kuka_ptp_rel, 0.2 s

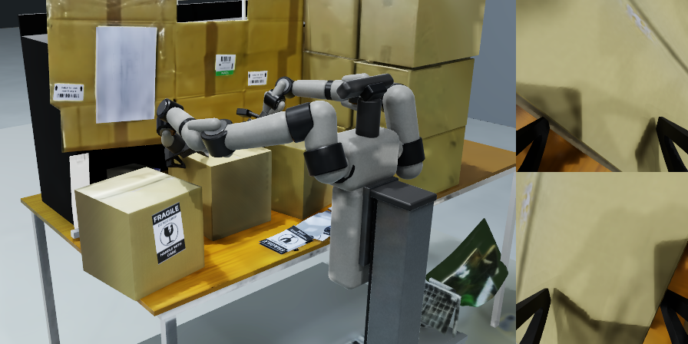R joints -78 26 -60 -57 106 63 -2, 562 -70 251, 24 53 -82, 31 -84 -45, 90. L joints -67 28 -38 -58 33 56 -73, 581 132 249, 7 -72 -69, -70 -53 48, 90. Camera -981 1166 885, 72 -60 -34, -64 -77 0

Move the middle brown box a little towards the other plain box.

R: PTP_REL {A1 -0.61, A2 0.34, A3 -0.70, A4 0.39, A5 -0.48, A6 0.12, A7 -1.44}
R: GRIP(89.0)
L: PTP_REL {A1 0.14, A2 0.62, A3 -0.01, A4 0.36, A5 -0.32, A6 -0.80, A7 -0.58}
L: GRIP(89.3)
